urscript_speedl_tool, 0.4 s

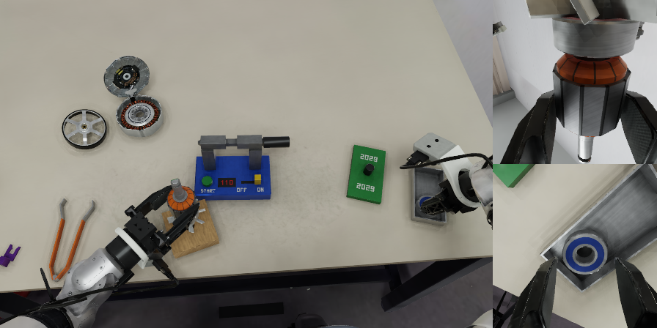R 341 649 295, -14 97 20, 81 0 59, 48. L -98 555 256, 67 0 74, -74 1 67, 44. Camera 687, 0 87 50, 100 0 0

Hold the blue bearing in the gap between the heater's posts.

speedl(in_tool([-0.008, -0.004, 0.033, 0.01, -0.01, -0.01]), a=5) # right
rq_move(102) # right
speedl(in_tool([0.008, 0.007, 0.000, -0.21, -0.01, -0.02]), a=5) # left
rq_move(255) # left
